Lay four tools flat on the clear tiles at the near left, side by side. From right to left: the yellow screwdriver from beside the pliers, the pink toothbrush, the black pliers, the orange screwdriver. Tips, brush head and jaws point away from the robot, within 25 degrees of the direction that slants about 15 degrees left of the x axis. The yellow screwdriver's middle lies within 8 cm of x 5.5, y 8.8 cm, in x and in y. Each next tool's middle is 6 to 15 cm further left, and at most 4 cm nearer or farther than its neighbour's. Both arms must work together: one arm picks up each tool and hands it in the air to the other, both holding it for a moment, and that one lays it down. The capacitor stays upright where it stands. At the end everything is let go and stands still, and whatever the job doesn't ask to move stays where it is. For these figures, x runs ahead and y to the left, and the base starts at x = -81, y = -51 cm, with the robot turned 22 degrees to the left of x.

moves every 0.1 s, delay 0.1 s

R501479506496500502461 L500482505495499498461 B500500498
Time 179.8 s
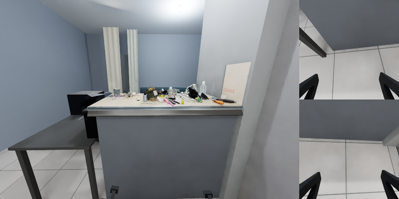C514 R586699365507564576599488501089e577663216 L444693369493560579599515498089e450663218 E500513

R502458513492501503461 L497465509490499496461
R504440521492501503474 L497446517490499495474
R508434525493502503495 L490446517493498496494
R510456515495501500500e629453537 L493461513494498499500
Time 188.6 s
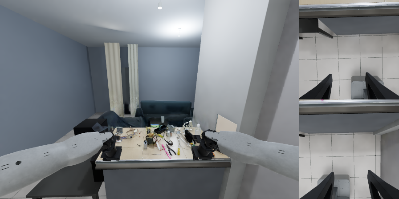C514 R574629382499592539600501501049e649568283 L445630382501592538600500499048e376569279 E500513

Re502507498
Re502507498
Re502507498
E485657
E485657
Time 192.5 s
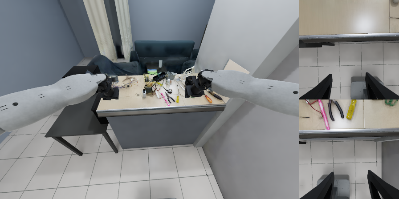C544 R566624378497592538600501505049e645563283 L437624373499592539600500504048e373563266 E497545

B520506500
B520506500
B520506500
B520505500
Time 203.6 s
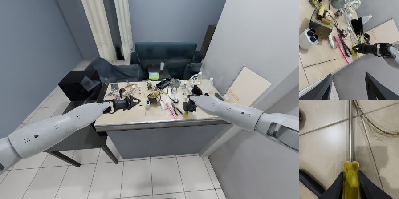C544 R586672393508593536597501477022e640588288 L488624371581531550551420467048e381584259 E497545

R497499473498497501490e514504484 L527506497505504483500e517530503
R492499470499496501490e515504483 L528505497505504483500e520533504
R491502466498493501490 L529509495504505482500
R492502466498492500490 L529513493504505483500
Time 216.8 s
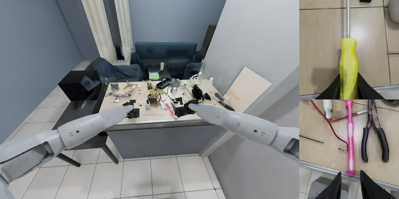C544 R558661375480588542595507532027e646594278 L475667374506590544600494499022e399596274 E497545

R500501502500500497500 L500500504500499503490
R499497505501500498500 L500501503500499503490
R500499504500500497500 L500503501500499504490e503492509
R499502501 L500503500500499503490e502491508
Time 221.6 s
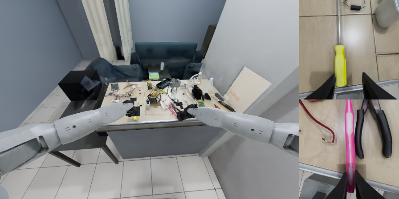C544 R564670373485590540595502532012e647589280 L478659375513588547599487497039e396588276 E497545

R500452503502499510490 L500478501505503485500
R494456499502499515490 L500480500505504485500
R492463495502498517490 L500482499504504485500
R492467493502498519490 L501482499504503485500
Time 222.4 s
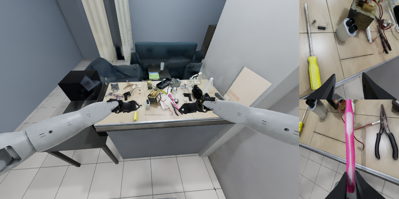C544 R558643370446574541584540538012e659580270 L483641376556564552581445481039e385585265 E497545

R483478496502498519490 L504482501505503485500e497509488
R476485497501498520490 L507488500504503485500
R473489499501498520490 L509494498503504485500
R470492501501498520490 L514493500504504484500
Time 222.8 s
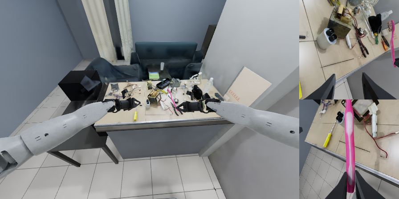C544 R551635369427555541569560541012e661581267 L486633376571546553566430473039e384587262 E497545

R467492500501497520490e487523504 L517492503505504484500
R466491501501497520490e485526505 L520492503504504485500
R466493500501497521490 L524493502504504484500
R467497498501497520490 L524493501504504484500
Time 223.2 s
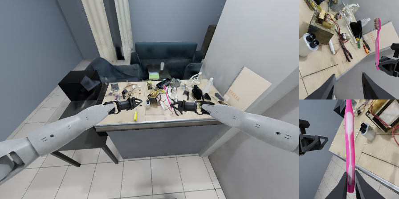C544 R540630370414531540548576545012e656589269 L491628377582525551547419464039e386591262 E497545

R467495499501497520490 L523494502504504484500
R466492501501497520490 L522494502504504484500e520523506
R469489503501498519490 L521494502504504485500e520523506
R478492501501499513490 L516499500502503490500
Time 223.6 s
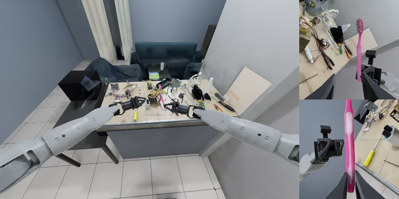C544 R528629370407506536524585547012e649598271 L498623379588502547525413457039e392598264 E497545

R482494500501499510490 L514503499501502493500
R484492501501499510490 L512498500502502493500
R487492504501499510490e485516502 L511497501502502493500
R488493501500499508490e487514501 L509498501501502495500
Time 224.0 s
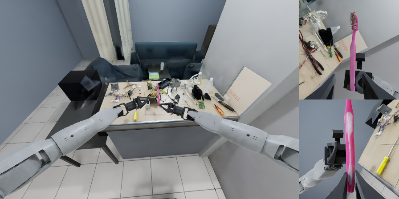C544 R521627370407492535511587548012e643604273 L503622379589491544514413453039e396603266 E497545

R488496498500499506490 L509498500501501495500
R491497498500499505490 L507498501501501496500
R492495501501499506490 L506498501501501496500
R492494502501499506490 L507499500501501496500
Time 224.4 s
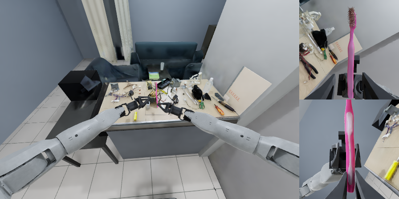C544 R518626370407484534503587549012e639608273 L505621379589484542507413452039e399605267 E497545

R492495501500499505490 L507498500501501496500
R493494500500499505490 L506499500501501497500
R496494501501500503490 L504500500
R499495502 L503500501e504505499
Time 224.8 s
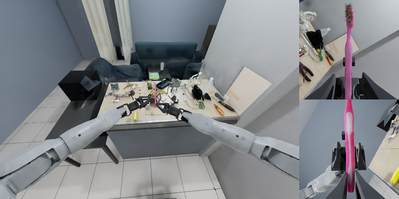C544 R515626370408479533498587549012e636610274 L507620379589480541503413450039e401606268 E497545

R500495502 Le503505498
R500495502 L502502499
R501495502 L503504498
R500495501 L503503498
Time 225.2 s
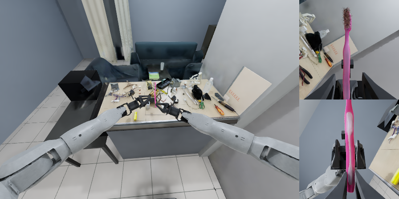C544 R515626370408479533498587549012e636610274 L507619380589478541502414450039e402607268 E497545

R500495501 L502501499
R500497500
R500498500
hold
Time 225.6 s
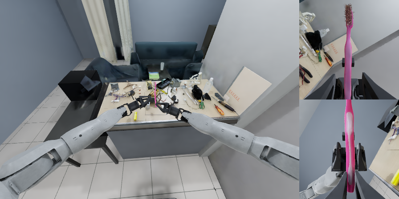C544 R515626370408478534498587549012e636610274 L507620379589478541502413450039e402608268 E497545

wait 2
L510497505
L521494510
L525492511
L524488510
L515491507
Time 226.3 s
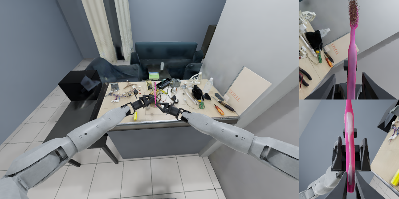C544 R515626370408478534498587549012e636610274 L514620382589479541502413451039e406609271 E497545

L508495506
L503497503500500500461
L500498503500499500461
L498498502500499500475
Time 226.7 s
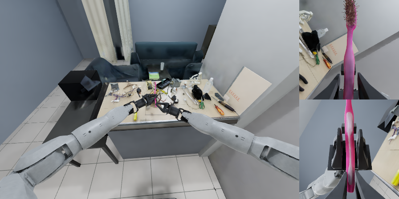C544 R515626370408478534498587549012e636610274 L518618383589479540502413450019e409609273 E497545

L498498501500500500488
L498499502500500500488
L499499501500500500488
L499499501
L498498501
L499499501
hold
R500499500500500500522
R500499500500500500522
R500499500500500500519
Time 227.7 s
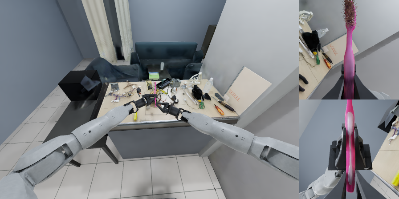C544 R515626371408478534497587549021e636610274 L518618384589479540502413450012e409609273 E497545

L501498499
L501498499
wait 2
R511502498499500498500 L491502497500499502490
R522505496499500496500 L481505495499499504490
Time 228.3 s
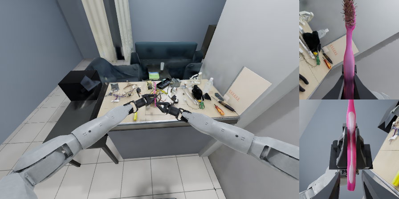C544 R515625370408478533497587549032e637610274 L518618384589479540502413451012e408609273 E497545

R531507499500501491540 L471508498497498508490
R536510505499502487540 L463512504496496513490e478490486
R534507508499502483529 L462512506496496516490e478488488
R531502509500501482509 L463508507496496517490
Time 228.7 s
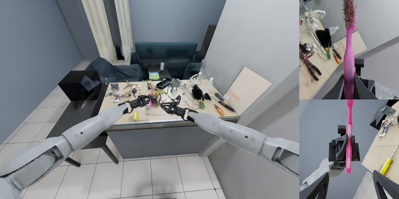C544 R525629370407490535509587548068e643605271 L508622384590493544515412454012e402605270 E497545

R530500511500501481500e518480496 L464510508495496518490
R532501512500502481500e516482495 L463508509496496518490
R531504510499502481500 L463507510496496518490
R531507508499502481500 L464508509495496519490
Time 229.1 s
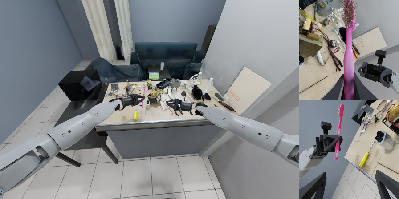C544 R536630375408515537532582548073e650598270 L494627387586518548539416462012e395599267 E497545

R531504510499502481500 L464508509495496519490
R531501511500502481500 L464507509496497518490e492489498
R531502511500502481500 L464507509496496518490e494491499
R530502511500501481500 L464509508495496518490
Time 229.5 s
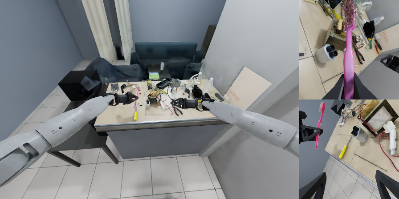C544 R548633378416539539554571545073e654591270 L481631391575543550562428470012e391593267 E497545

R527506510499501481500 L465515506494496518490
R525509510499502481500 L465512508495496518490
R519515509499502481500 L470513509496496518490
R516521508499502480500 L475516508496496518490
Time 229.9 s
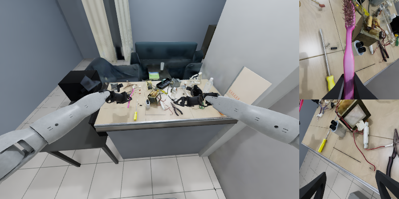C544 R557637382431560540572554544073e655586272 L467637393558564550580444479012e390590269 E497545

R511526507499502481500 L483525505495496518490
R504527506499501482500 L489531503495497518490
R502528506499501482500 L498535501494497518490
R503527506499501482500 L500534500494497517490
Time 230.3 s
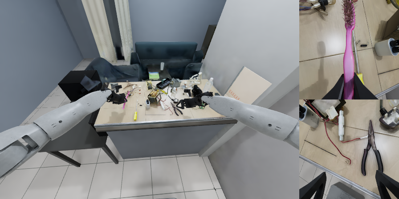C544 R563648384451577541586533540073e653586275 L457648395535580548594467488012e392588272 E497545

R501516505499500489500 L503520500497499510490e510496513
R500512504499500491500 L501515502498499508490e507494511
R503513504499501490500 L497512505498498509490
R505513505500501489500e492493513 L494511506499497509490
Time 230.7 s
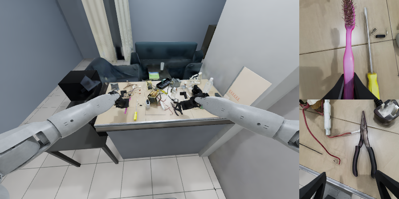C544 R564655386466585540590518539073e648588280 L458659394520588543598482492012e397589277 E497545

R501511502499500493500e494490512 L498511502499499506490
R500505504500500495500 L503512499498500505490
R502499508501501496500 L501512499498499505490e506494509
R503502506501501495500 L499510500498499505490e505491509
